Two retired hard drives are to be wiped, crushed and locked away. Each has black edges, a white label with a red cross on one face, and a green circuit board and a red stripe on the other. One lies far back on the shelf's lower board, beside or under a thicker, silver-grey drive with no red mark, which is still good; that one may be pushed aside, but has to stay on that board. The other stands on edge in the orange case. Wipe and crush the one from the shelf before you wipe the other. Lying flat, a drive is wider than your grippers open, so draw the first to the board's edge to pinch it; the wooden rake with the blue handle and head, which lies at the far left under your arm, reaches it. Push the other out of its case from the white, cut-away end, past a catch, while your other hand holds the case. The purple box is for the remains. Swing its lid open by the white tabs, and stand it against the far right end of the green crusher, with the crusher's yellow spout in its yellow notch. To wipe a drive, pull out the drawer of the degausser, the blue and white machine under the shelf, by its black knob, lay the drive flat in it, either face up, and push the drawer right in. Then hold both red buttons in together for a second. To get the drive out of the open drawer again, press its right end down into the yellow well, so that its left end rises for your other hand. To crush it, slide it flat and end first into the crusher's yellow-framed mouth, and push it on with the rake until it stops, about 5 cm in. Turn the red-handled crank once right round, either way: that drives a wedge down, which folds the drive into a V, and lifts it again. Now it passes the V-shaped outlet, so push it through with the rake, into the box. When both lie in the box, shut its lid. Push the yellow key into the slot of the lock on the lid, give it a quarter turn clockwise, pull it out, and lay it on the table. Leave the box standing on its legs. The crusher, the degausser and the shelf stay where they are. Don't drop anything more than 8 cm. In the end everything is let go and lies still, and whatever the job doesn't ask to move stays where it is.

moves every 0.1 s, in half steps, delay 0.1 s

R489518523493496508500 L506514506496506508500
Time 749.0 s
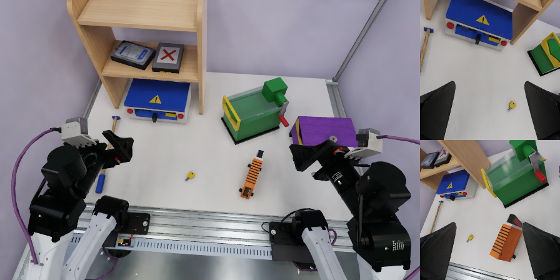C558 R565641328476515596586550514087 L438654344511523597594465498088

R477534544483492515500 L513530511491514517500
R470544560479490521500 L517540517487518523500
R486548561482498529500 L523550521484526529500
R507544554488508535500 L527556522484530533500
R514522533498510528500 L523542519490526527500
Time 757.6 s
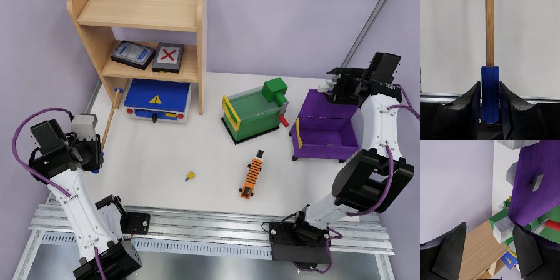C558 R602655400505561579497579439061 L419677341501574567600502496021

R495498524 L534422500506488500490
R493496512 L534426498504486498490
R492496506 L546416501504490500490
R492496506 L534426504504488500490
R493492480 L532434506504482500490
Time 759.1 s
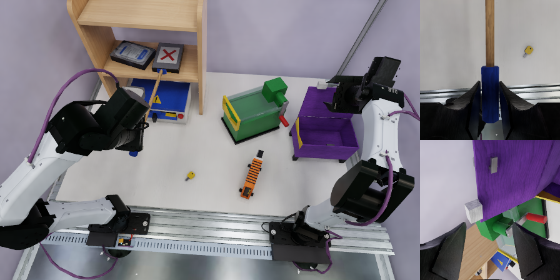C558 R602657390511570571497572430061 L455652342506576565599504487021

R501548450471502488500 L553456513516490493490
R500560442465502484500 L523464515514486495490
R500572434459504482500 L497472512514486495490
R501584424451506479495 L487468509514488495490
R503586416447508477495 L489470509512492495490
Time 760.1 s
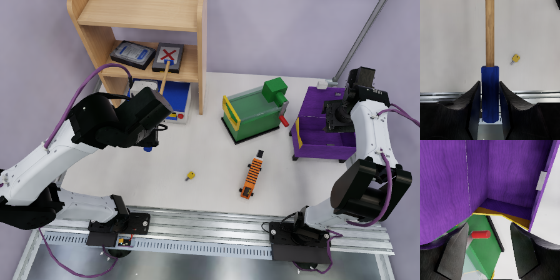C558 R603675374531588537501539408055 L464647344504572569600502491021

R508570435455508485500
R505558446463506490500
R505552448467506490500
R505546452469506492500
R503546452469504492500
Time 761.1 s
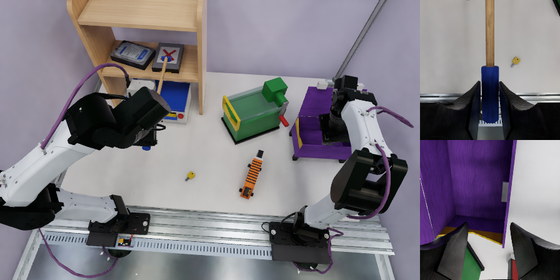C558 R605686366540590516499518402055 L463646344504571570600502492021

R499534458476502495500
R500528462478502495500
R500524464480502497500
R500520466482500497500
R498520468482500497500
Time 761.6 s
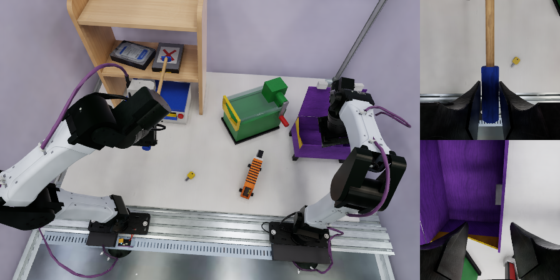C558 R605688364542590512498514401055 L463646344504571570600502492021

R498520468482500497500
R498518472484500497500
R499514480488500499500
R501508488494500498500
R502502496
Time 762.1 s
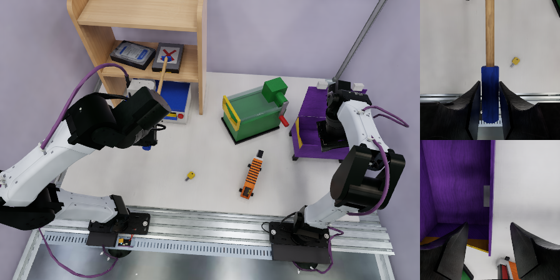C558 R605690361543590506498507400055 L463646344504571570600502492021

hold
R500498504
R500496504
R500498504
R500498502
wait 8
R500498502
R500496502
R498506504 L502496530496500502490
R498514504502502502500 L504492558
R496518504 L504490570494500500490
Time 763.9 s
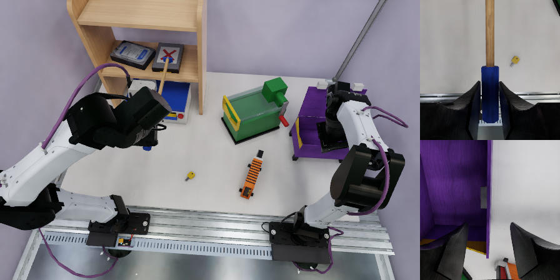C558 R605691360543590505498506400055 L463647345504572569600502492021

R498526504500502502492 L507478582
R498532508502502502492 L515470585498508494490
R498534508502500502494 L513464575502508492490
R500540508500500502493 L513464583500508494490
R501542510500500502494 L513470583498510496490
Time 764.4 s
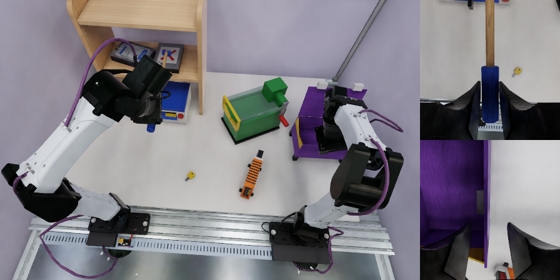C558 R605696360543590504498506400046 L464647360500576565600504495021

R501538512500500502495 L509470578500508496490
R501530510 L509470582500508496490
R500520508 L507470580500508496490
R500514506 L505468574500506494490
R500512502498500502460 L501476576
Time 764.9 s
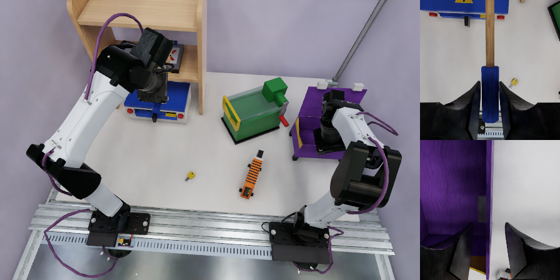C558 R605699361543590506498507400041 L466645376502578562600503493021

R498514500498502502460 L499484574494504498490
R498512500496500502474 L496484564494504500490
R498510506 L496494562494504500490
R498510506 L491508551492504500490
R498510506 L491512551494504500490
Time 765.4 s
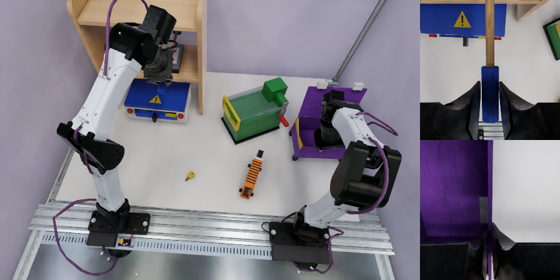C558 R605700360544590505498507400004 L468644392503580560600502493021

R498510504 L491516557
R498494506502500502497 L490510539
R498476506506500502497 L491500519
R516468531506490502497 L490484507
R531460554508480502497 L490478505506502496490
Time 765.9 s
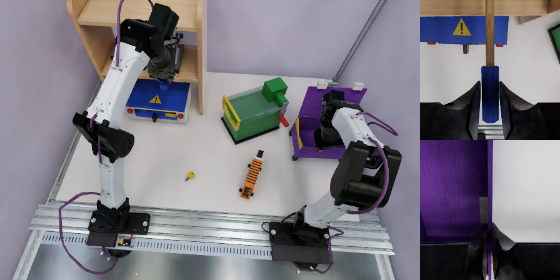C558 R605700360544590505498507400004 L469650399502583556600503492021

R532460558508480502497 L490478505506500496490
R533460588514480501497 L490476505506500496490
R533460606516482499497 L490480503
R531460606518482499497 L492490500
R525462615518484497497 L496504496
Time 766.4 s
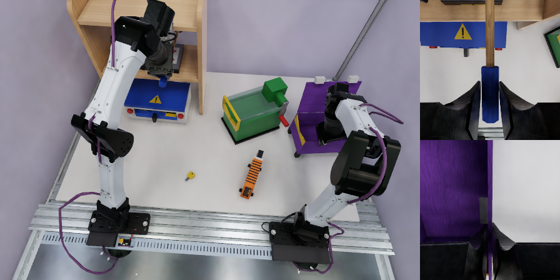C558 R608699368540591506509502400004 L468646400504581559600501492021

R519462613518486497497 L500504496
R517462609518488497497 L500504498
R511464614518484497497 L500504498
R501464612518480497497
R497462610518478497497
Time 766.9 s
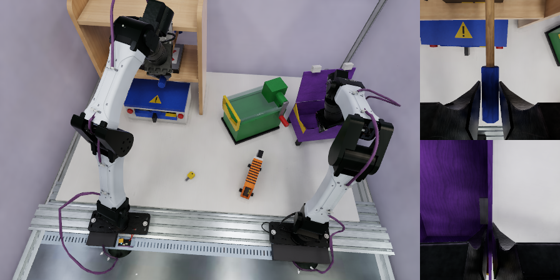C558 R612699382540591509516502401004 L467647400504581558600501491021

R489464619518474499497
R487464619516472499497
R489464613516474499497
R486468607514474499497
R482470595514476499497
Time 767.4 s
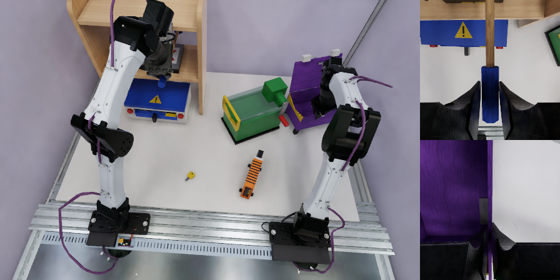C558 R611700399539591514529503404004 L467647400504581558600501491021

R481472589514476499497
R481474575514480501497
R475482554512486501497
R474488538510490501497
R472492530510492501497
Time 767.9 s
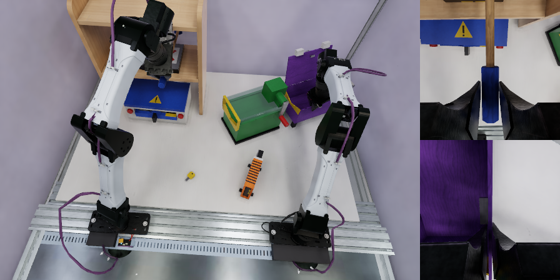C558 R610700408538591518538502408004 L467647400504582558600502491021

R470498528510494501497
R470498528510494501497
R472504526508494502497
R471510524508494502497
R471516524506494502497
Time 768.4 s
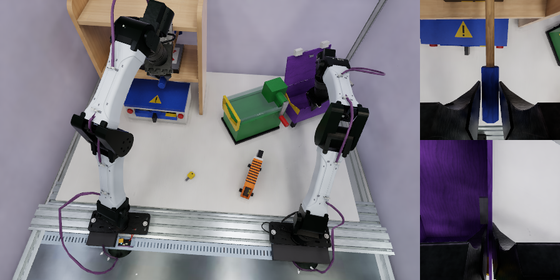C558 R610700409539590518539502408004 L467647400504582558600502491021

R471518524506494502497
R471518524504494504497
R471518524506494504497
R471518524506494504497
R471518524506494504497
R471518524504494504497
R469518524504494504497
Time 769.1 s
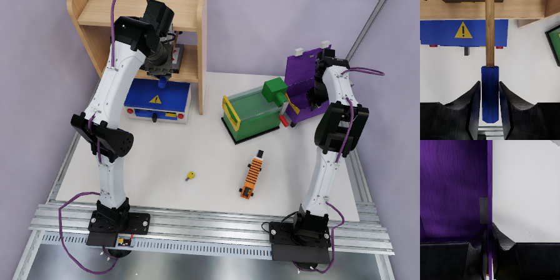C558 R610700409539590518539501408004 L467647400504581558600502491021

R471516524506494504497
R471518524504494504497
R470508526504496504497 L500512494502500500490
R468500530502498502497 L497528490504500502490
R466490532 L495536488
R468482532500500500497 L496514496512498497490
R473484522 L500504506506498496490
R479484511 L503512514496500498490
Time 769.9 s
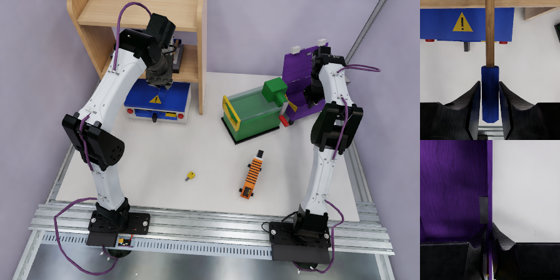C558 R608699412540590517539500408004 L466656398502583555600503492021

R484486505 L503508514
R486486505 L505508510
R488494505 L499504478
R488500503500498500497 L495502452
R488506501 L494502430494500498490
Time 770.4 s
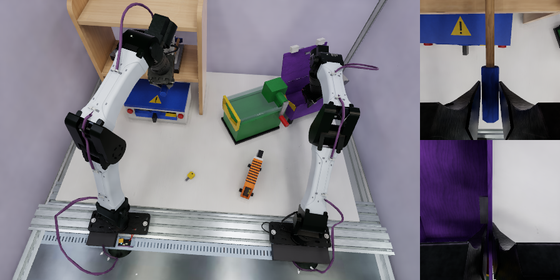C558 R607699413540590517538500408004 L467658400502583555600503492021

R488512501498498500497 L489498411492500498490
R488512501 L492494406494500498490
R488512501 L497494416
R488512501 L498496428
R488512501 L496496440
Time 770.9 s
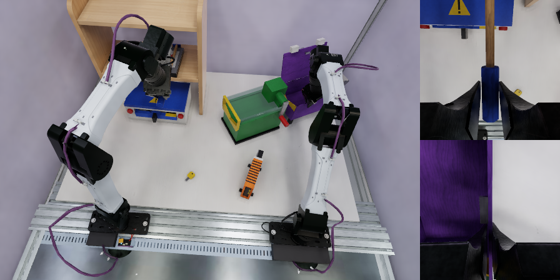C558 R607699413540590517538500408004 L466658388503584554600502491021

R488512501 L495496450
R488512501 L493496454
R490512501 L493494458502498502490
R490512501 L494494460506498502490
R490512501 L494492460510498501490
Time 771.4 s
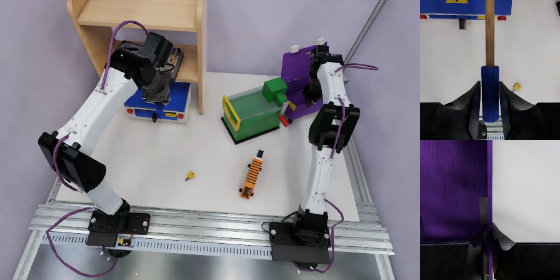C558 R607699413540590517538500408004 L466658382504584555600502491021

R490512501 L494490464514498499490
R490512501 L495488476514496499490
R490512501 L497486486510496499490
R490512501 L498486496508496500490
R490512501 L500490500
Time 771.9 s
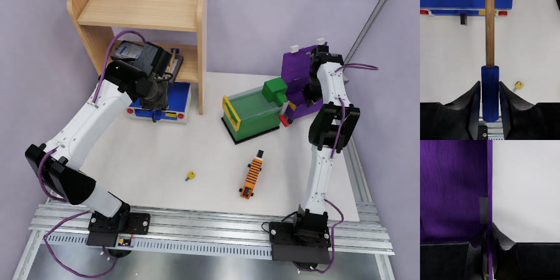C558 R607699413540590517538500408004 L465658377503581559600503491021

R490512501 L500492498
R490512501 L500494498
R490512501 L502494498
R490512501 L500494498
R490512501 L500496498
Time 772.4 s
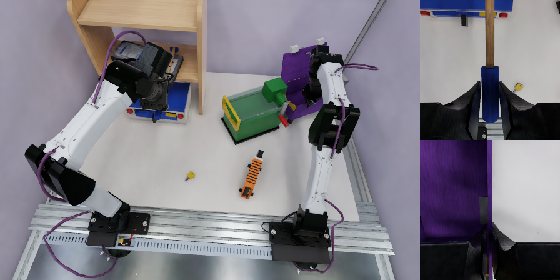C558 R607699413540590517538500408004 L465657377503580560600503492021

R488512501 L498496498
R488512501
R490512501
R490512501
R490512501
R486508497 L500474500496502500490
R484504493 L498448502494502498490
R479502491 L498426492492502498490
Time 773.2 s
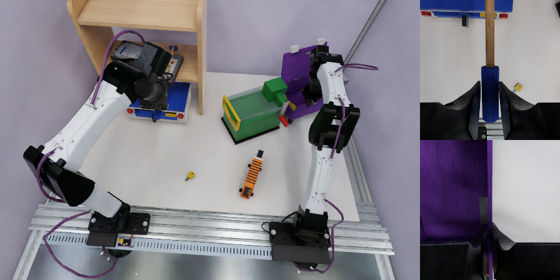C558 R607699412540590517538500408004 L465655377503579561600503492021

R477498487496498498497 L495424480490502499490
R473496488 L488474443490502503490
R469496486 L487516417492502504490
R465496484496496500497 L486544399494502504490
R461498482496494500497 L486540399504500502490
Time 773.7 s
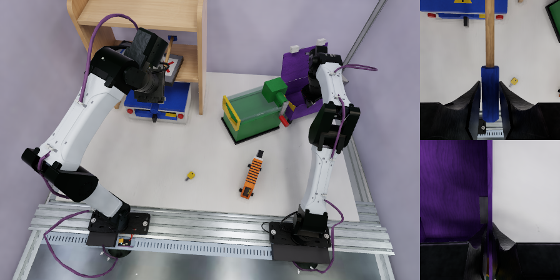C558 R606699412542590516536500407004 L465646371505579561600502490021

R459498482494492500497 L487526413512496497490
R455498483494490502497 L489526425516494497490
R453498481494490502497 L494528430516492497490
R453498479492490502497 L496532432516492499490
R454496477492490502497 L494534434514490499490
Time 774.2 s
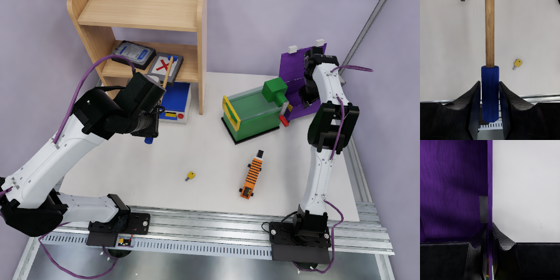C558 R603700411543589516534501406004 L463653350508575566599502486021

R461496480492490502497 L491522458512488501490
R465496478492490504497 L486522465510486501490
R467496478492490504497 L480522467508484506490
R467496478492490504497 L480528461506488508490
R465496478492490504497 L478524463504488508490
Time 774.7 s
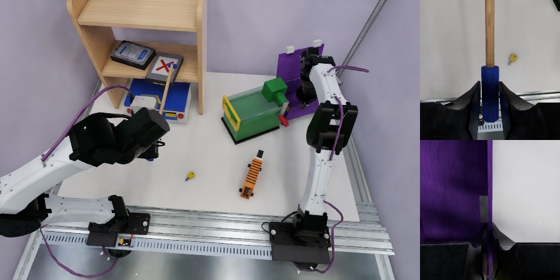C558 R600700411543589517534501406004 L464656340511569571599498486021

R463496478492488504497 L474520474507486510490
R465496478492488504497 L473516480505486510490
R467496478492488504497 L475516485505488512490
R469496480490490505497 L473514492505490512490
R465496478490490505497 L476512497505492514490
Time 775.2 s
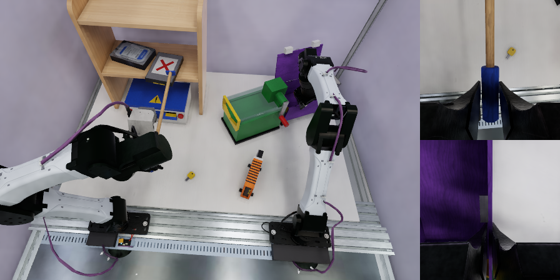C558 R599700410544588517534501406004 L464659333511568573599496488021

R460496476490490505497 L476508501505492514490
R456496475490490505497 L478506505503494514490
R458496474490490505497 L478506505503494514490
R464496474490490507497 L480506505503496514490
R470496474490490507497 L480506505503496514490
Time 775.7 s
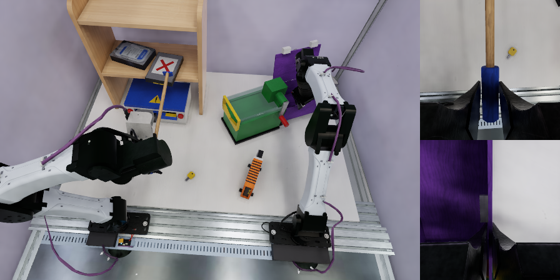C558 R597700410544588517534501406004 L463659333510567573599496490021

R472496476490490507497 L482506505503498514490
R474496476490490507497 L488504503501498512490
R474496476490490507497 L492502502500500506490
R476496475490490505497
R481496479490490505497
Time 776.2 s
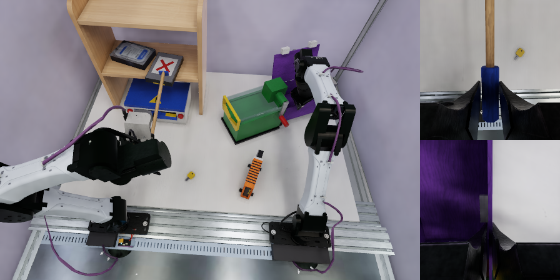C558 R595700409544588517535501406004 L461660333506567574600501491021

R487496483492492504497
R489496483492494504497
R489496483492494504497
R489496483492494504497 L472498504494500500490
R489496483492494504497 L444496509486500501490
R489496483492494504497 L421494511478500501490
R489496483492494504497 L442496502480506499490
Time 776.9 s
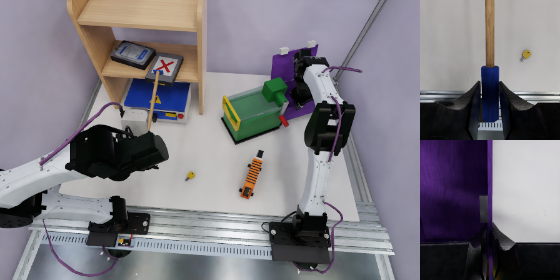C558 R595700409544588517535501407004 L455659336501568573600503496021

R489496483492494504497 L452498495478516499490
R489496483492494504497 L460498496476522497490
R489496483492494504497 L446496505472520498490
R489496483492494504497 L468490504480524493490
R489496483492494504497 L480484505483534489490
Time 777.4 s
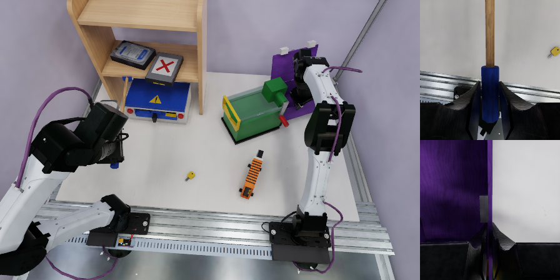C558 R595700409544588517535501407004 L435660336490579561599507508021

R489496483492494504497 L483476513487540487490
R489496483492494504497 L459472523487530487490
R489496483492494504497 L477474523493530488490
R489496483492494504497 L485464523501536490490
R489496483492494504497 L485450521509536489490
